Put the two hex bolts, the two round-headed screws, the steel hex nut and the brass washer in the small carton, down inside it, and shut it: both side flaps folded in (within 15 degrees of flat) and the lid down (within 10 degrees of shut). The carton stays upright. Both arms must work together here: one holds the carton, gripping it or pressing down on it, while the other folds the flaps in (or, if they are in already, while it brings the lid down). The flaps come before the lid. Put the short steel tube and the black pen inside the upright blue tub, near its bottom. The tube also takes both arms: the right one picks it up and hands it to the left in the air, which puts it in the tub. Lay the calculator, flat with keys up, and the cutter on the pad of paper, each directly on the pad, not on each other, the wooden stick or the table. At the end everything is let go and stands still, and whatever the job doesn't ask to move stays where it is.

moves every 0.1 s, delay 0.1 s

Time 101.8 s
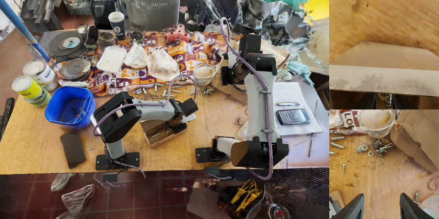C564 R563653358497588548600500507037 L513715330511598516548509413015

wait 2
L500493499
L499486497
L497471495
L497458493
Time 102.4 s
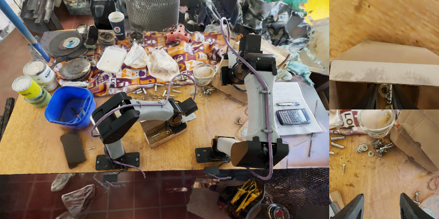C564 R563653358497588548600500507037 L513713330511598516548509413015

L498441493499496500500
L499430494499491500500
L495433497498486501500
L491440500497483502500
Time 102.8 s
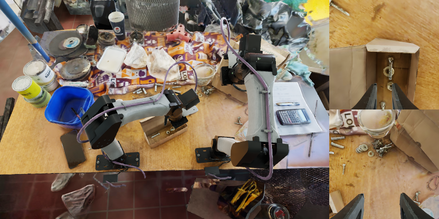C564 R563653358497588548600500507037 L514694330515597518552508415015

L484460516496481503506
L481474531495479503506
L477493554495476502500
L480508566495476502500
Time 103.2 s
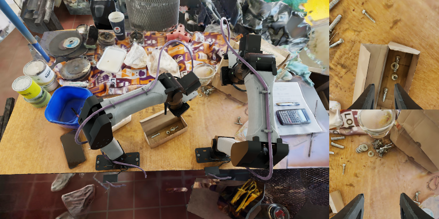C564 R563653358497588548600500507037 L512679338514597521567506426020

L485527570495477500500
L490537570496478498500
L496545566497479496500
L501547564499480494500
